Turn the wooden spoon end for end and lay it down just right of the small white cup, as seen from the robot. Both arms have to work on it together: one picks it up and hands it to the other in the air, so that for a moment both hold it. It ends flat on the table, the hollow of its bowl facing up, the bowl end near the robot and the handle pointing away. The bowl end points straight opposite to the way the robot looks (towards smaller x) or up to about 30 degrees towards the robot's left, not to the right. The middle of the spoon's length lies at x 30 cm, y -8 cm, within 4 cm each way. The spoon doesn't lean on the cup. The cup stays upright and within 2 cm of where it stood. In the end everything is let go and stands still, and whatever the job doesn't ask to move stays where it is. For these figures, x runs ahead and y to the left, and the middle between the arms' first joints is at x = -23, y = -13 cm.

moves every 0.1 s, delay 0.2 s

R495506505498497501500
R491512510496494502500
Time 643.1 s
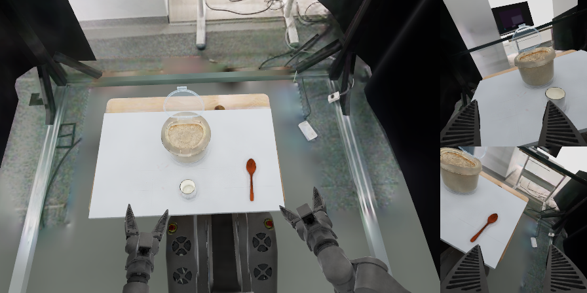C563 R570753330495565576585463537119e633718222 L440764324495538592596529493119e464725162

R485522520492492503500
R479530528490491504500e512474539
R479527531491494503488e511466545
R480529524490496502488
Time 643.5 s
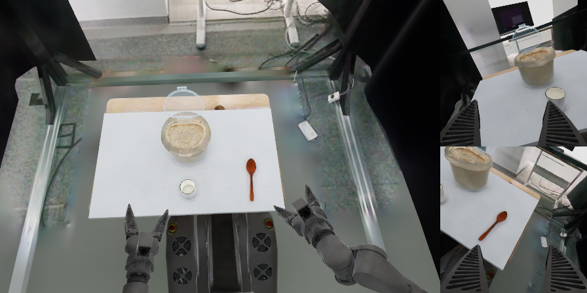C563 R564761335486571569583469547119e634716228 L440764324495538592596529493119e464725162

R485520520493499501487
R489512517496500501493
R492510513497501501488
R494495521500502500492
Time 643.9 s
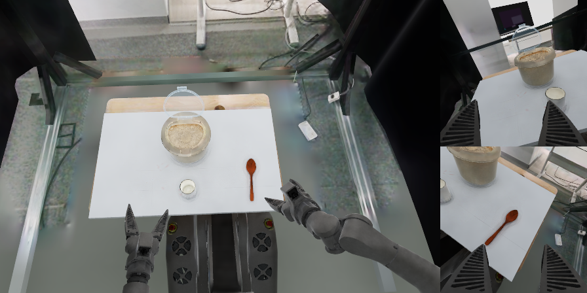C563 R557772342481579559581479554100e636705244 L440764324495538592596529493119e464725162

R494490527502503500488e497511534
R493491527501503500493e493520537
R489493530500504501489e484538543
R484496533499505501493e477542548
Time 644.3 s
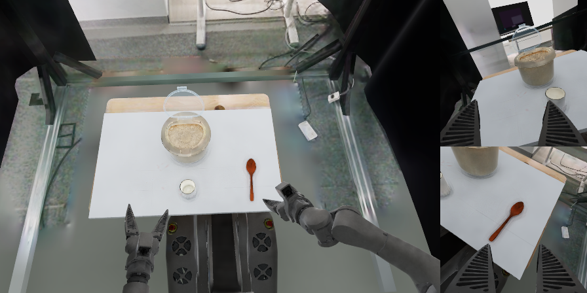C563 R555780342483583553583483553083e634709252 L440764324495538592596529493119e464725162

R481495533499505502488e477532546
R482492531500505502492
R488498521499505501488
R493494523500506501493
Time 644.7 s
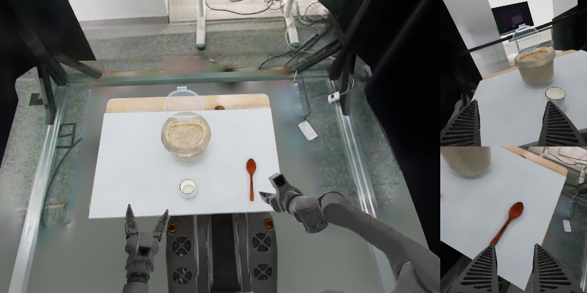C563 R550784349486586549586487548068e628720265 L440764324495538592596529493119e464725162

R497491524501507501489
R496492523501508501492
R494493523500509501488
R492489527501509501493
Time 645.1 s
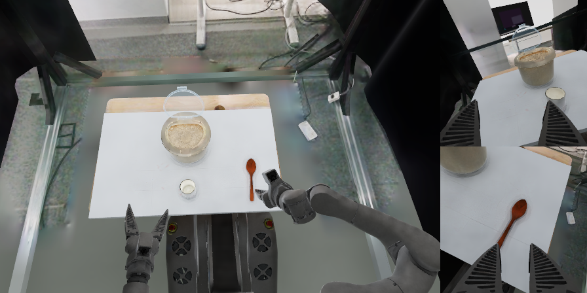C563 R547789351489589544590490543051e627713275 L440764324495538592596529493119e464725162

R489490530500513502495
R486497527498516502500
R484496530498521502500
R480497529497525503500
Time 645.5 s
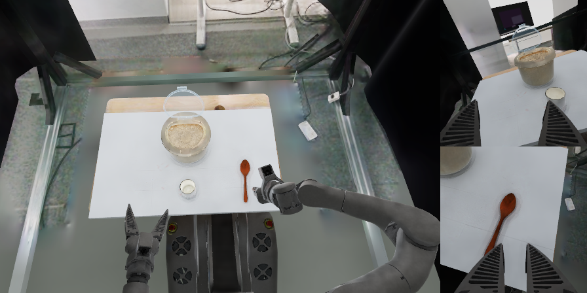C563 R544794354494592539596494528041e623700286 L440764324495538592596529493119e464725162

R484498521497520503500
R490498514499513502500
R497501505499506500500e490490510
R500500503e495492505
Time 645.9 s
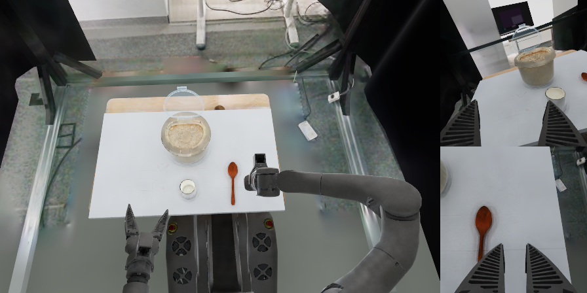C563 R537795361501594534600499499040e613689300 L440764324495538592596529493119e464725162

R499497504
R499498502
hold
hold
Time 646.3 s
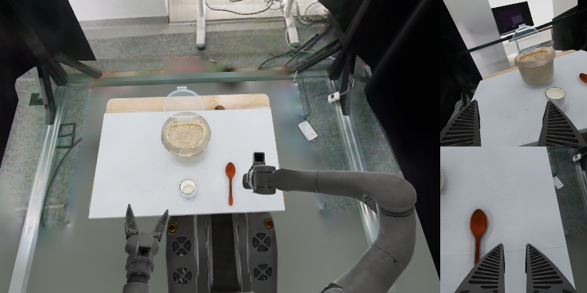C563 R537795361503594533600498496040e610687302 L440764324495538592596529493119e464725162

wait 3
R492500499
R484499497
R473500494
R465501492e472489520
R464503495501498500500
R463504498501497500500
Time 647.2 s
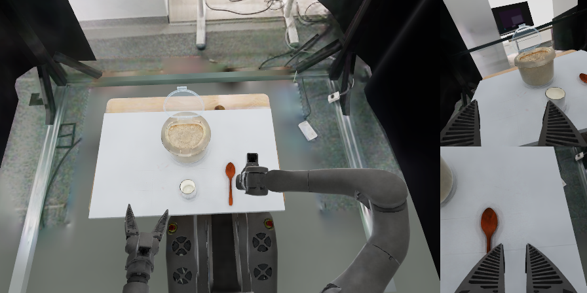C563 R529795359503595533600499495040e605686306 L440764324495538592596529493119e464725162

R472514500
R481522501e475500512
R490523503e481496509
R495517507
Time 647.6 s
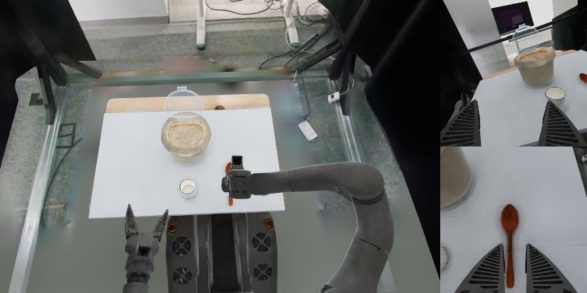C563 R517798359502594533600499497040e594686312 L440764324495538592596529493119e464725162

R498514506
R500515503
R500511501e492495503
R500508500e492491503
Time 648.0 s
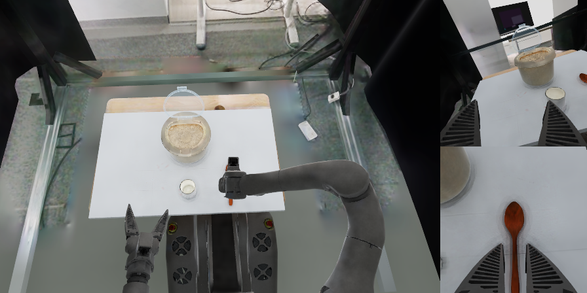C563 R515805361502594533600499497040e589686314 L440764324495538592596529493119e464725162

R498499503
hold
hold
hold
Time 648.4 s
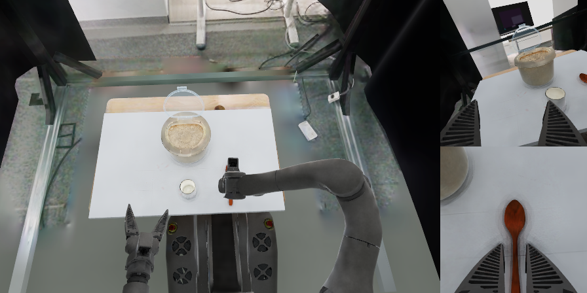C563 R515807362502594533600499498040e587684314 L440764324495538592596529493119e464725162

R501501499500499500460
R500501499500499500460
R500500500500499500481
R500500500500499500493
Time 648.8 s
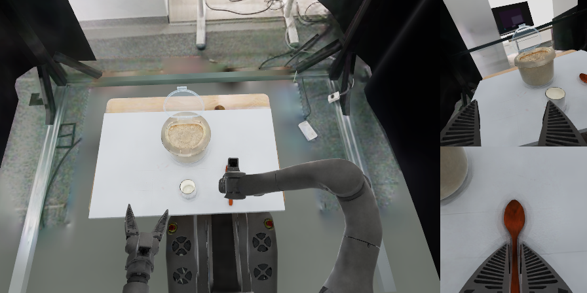C563 R515807361502594533600499498014e587684314 L440764324495538592596529493119e464725162

R500500500500499500493
R500500500500500500493
hold
hold
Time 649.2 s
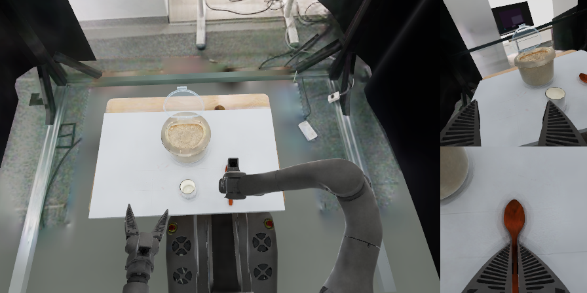C563 R515807361502594533600499499007e587683314 L440764324495538592596529493119e462726163

R500489499 L505501504499505500500
R499478499500499500493 L511503508497511499500
R497470498499485499493 L523503518495522498490e442545531
R496467496499471498493 L532502527494530497490e420559556
R497470495499465498493 L537501534494535498486
R497474495499464499493 L537500537494536498491
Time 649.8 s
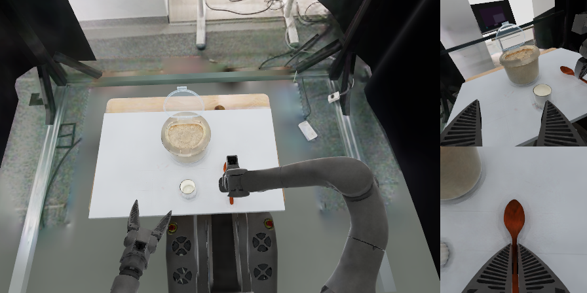C563 R514799360497595532599498513007e590678313 L445767327516544588592525471111e449736171

R497478495498464498493 L534500537494536498487
R497479494498465498493 L531501536494536499492e420490604
R496482494499465498493e504498498 L528502532494535499487e431472602
R494483493499465498493e502505500 L522504529494534500491
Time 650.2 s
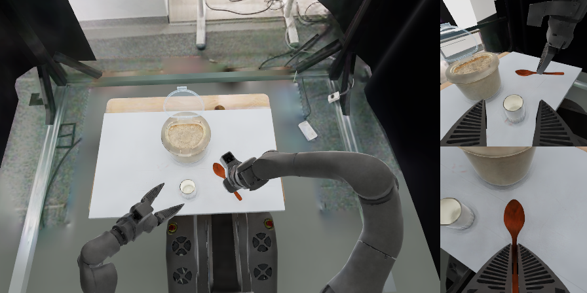C563 R511790358483595526579497561007e594668310 L462770340559550563566513426092e416749205

R496490490497466497493 L517502524496530500486
R494492489496466498493 L510499522497526500491
R490493490497466498493 L503499516498519501493e478437568
R487493491498467498493e490503505 L494495518500514502500
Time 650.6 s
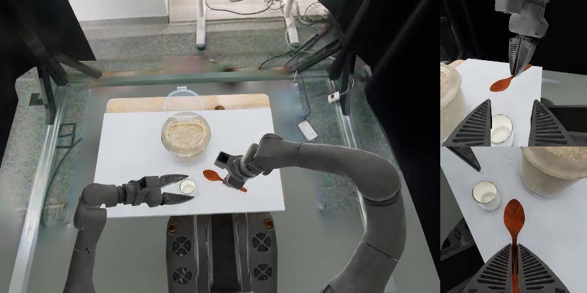C563 R509783355476596513538497593007e593667310 L476775346583551522524502403072e395735242

R485495494499477500493e491504505 L495494514501509501500
R486499493498487501493 L495490514503504500500
R492501496499494500493 L498493507
R496501498 L500497502e499492505
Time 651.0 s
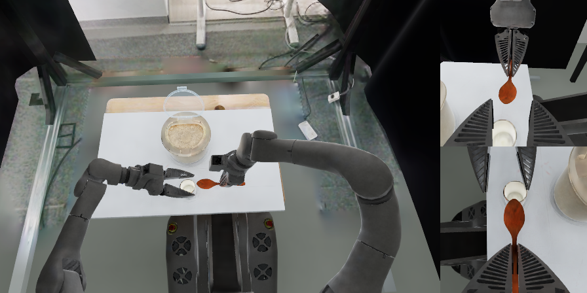C563 R505781352475597502500498600007e590667311 L477776350585552504506499400068e390718262

Le499493503
L498498502
L499498501
hold
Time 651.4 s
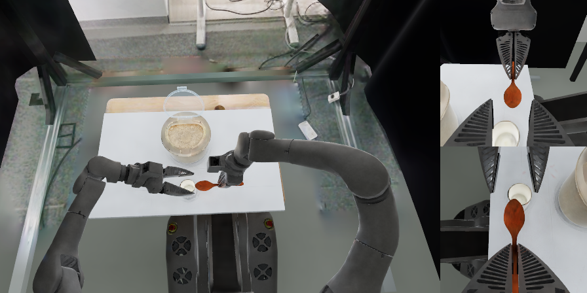C563 R504781352475597500496499600007e589666312 L477775351585552504505500400068e390715264

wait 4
L504502500
L508505500
L515508499
L519512499e502495508
L519512498e502493509
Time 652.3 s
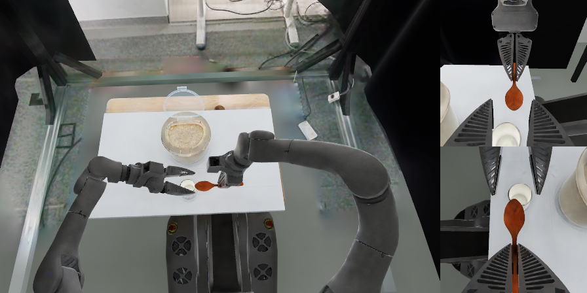C563 R503781351475597500496499600007e588667312 L479775351586551505505500400068e390715265

L514505503
L514505501
L514507499
L510507499e502496507
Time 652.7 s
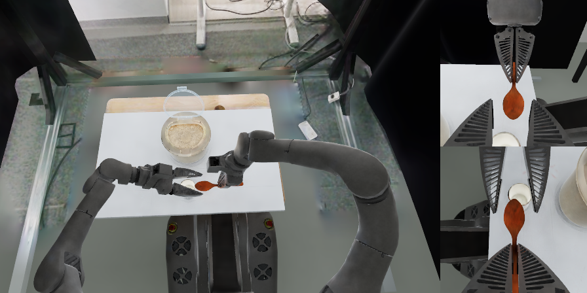C563 R503781351475597500496499600007e588667312 L485780351586551505505500400068e390715267

L508506499e501494507
L503499503
L503499501
L502500500
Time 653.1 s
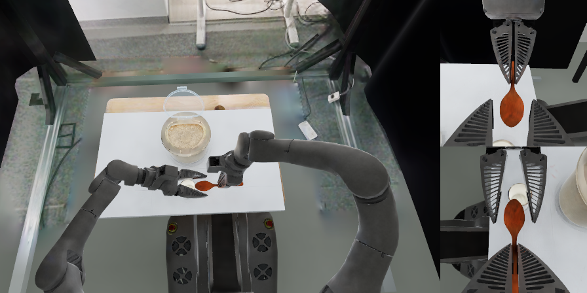C563 R503781351475597500496499600007e588667312 L489782351585552504505500400068e391714269

L502500499
L502500499499500499461
L502501499499500499461
L501501499500500500481e499493504
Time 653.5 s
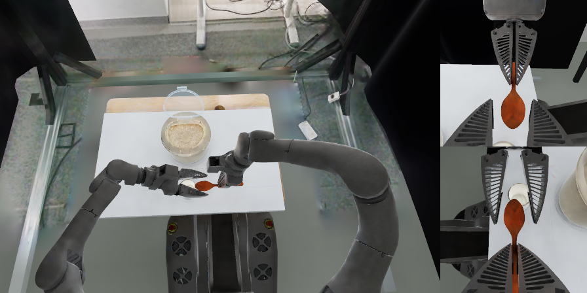C563 R503781351475597500496499600007e588667312 L489782351586552505505500400058e391714269

L501500499500500500488e499493503
R498498500 L499498501500501501488
R498498500 L500499500500501500488
hold
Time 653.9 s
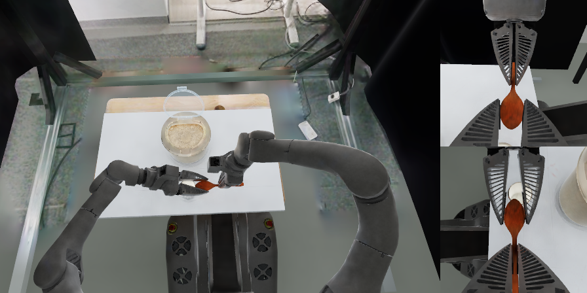C563 R504781351475597500497499600008e588667312 L490783351586551504505499400042e391713270

hold
hold
hold
hold
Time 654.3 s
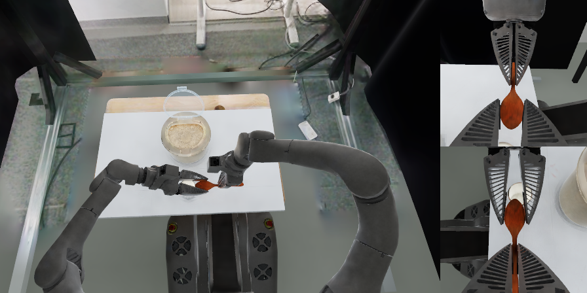C563 R504781351475597500497499600008e588667312 L490782351586551504505500400042e391713270

R499499500500500500522
R499499500500500500522
R499499500500500500518
hold
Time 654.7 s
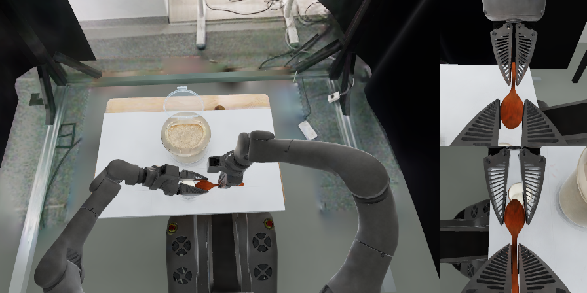C563 R503781351475597500496499600018e588667312 L490782351586551504505500400042e391713270

hold
hold
hold
R504493500500500500514 L504503498500499500490
R506487500500500500514 L510505495
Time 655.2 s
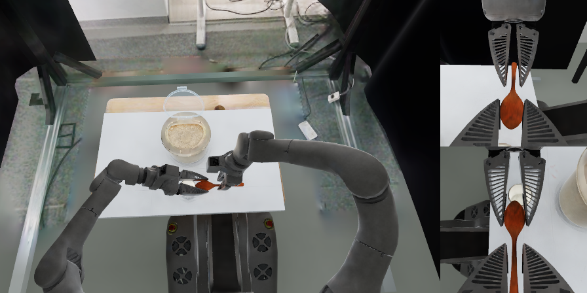C563 R503781351475597500496499600027e588666312 L490782351586551504505500400042e391713270

R517478501500503500520 L511507493499487501490
R526473501501505500514 L509509495498475502490
R535476501501511500520 L502515488496473504490
R539480501500516500514 L500518486495475504490
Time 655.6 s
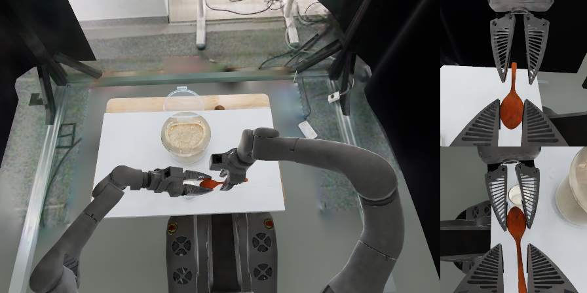C563 R507775351475597501498499600048e592663310 L494782353585550516518501402042e389712265

R544486503500517499515e533504481 L500516488496476504490
R545490503501515499509e533509480 L500515489496476504490
R544497500500513500505 L501513490497477503490e499513480
R541498499500511500500 L501511492497477503490e503529481
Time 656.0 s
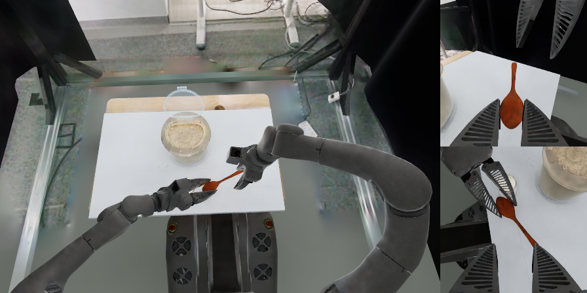C563 R522767353476597506518498598068e603661303 L495785351572554544554498416042e384706253

R530498500500507500500 L504517486495477502490
R520499500 L505512489497478502490
R511500501 L505507494498478501490
R504500500 L505506496498478500490
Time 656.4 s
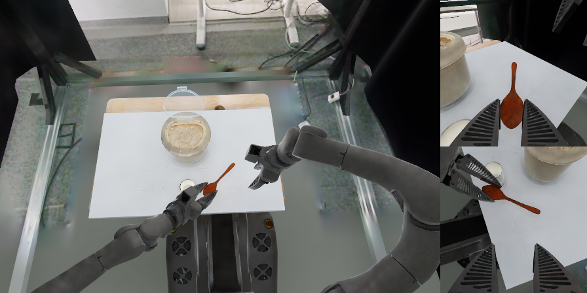C563 R535767353477597509530499595070e613663297 L494789350550558564580499439042e386716247

L505505497498478500490
L505505498498479500490e550566489
L505505499499482500490e557564477
L503509498499484500490
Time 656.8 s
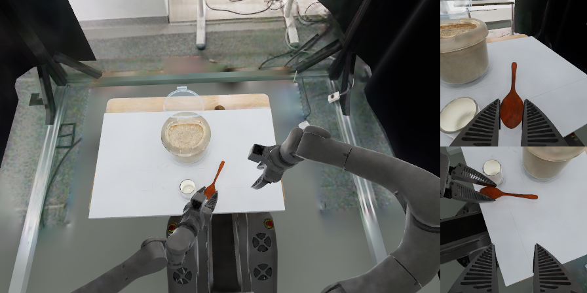C563 R537766353477597509531499595070e614663295 L493792349525561575595500468042e397737246

L501519497499491500490
L500529496498497499490e522516471
L495528500e511508476
L496526497
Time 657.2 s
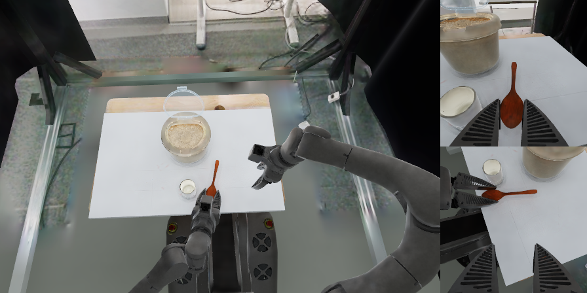C563 R537767353477597509531499595070e614663295 L494797349512561578599500485042e416755237

L496517499
L496510501e507504489
L497505500500500501518e511506487
L499504497499500500518
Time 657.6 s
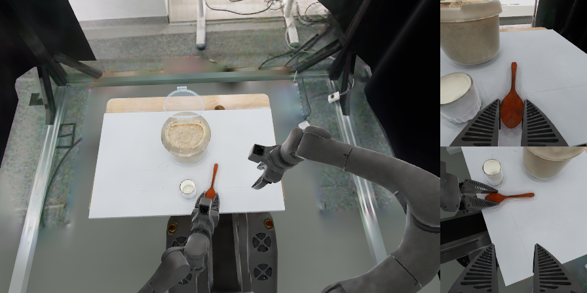C563 R537767353477597509531499595070e614663295 L493805349512562578599499485042e418757231

L499502499500500501514
L497500501
L498500501
L497500501
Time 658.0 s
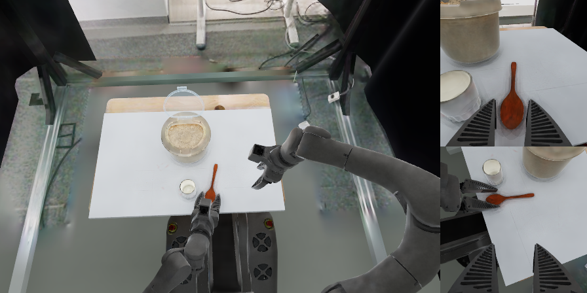C563 R537767353477597509531499595070e614663295 L493806349512562578599499485058e420758228

L498500501
hold
hold
hold
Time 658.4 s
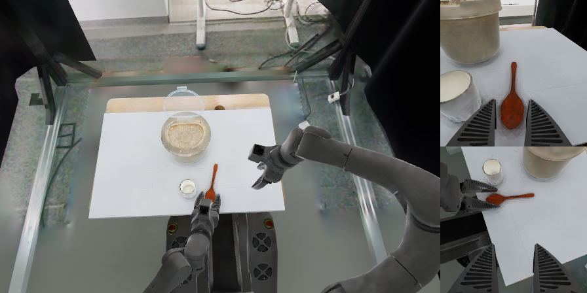C563 R537767353477597509531499595070e614663295 L493806349512562578599500485058e420758228

L499492498
L498483495
L498467488502502498500e502500481
L496457483505504497500e494495472
L493456479507507497500
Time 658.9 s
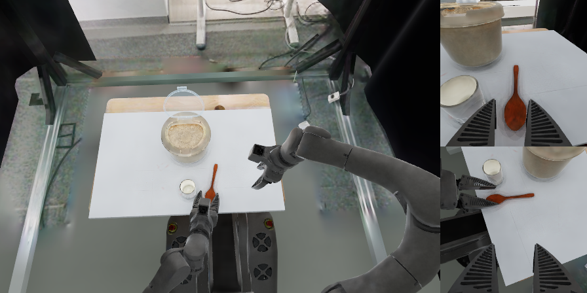C563 R537767353477597509531499595070e614663295 L491801348511561578599501485058e420757226

L489459478509508498500
L491472482506506499500
L495484485503504499500
L499493491
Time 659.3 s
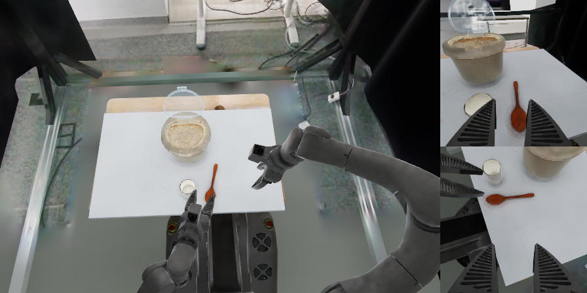C563 R537767353477597509531499595070e614663295 L487783342519552583597500478058e411751216

L502498494
L503499498
L503499499
L503499499
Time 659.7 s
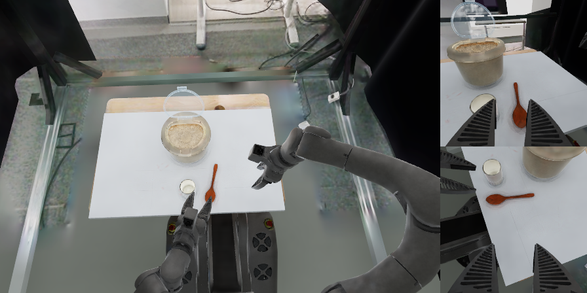C563 R537767353477597509531499595070e614663295 L485781340521550584597501475058e407746212

L503499499
L503499499
L503500499
hold
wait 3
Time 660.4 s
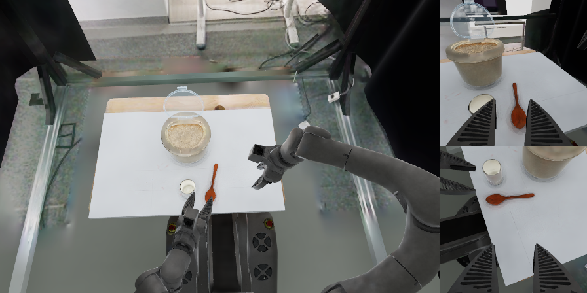C563 R537767353477597509531499595071e614663295 L486780339522550584597500475058e407746212

hold
hold
hold
hold
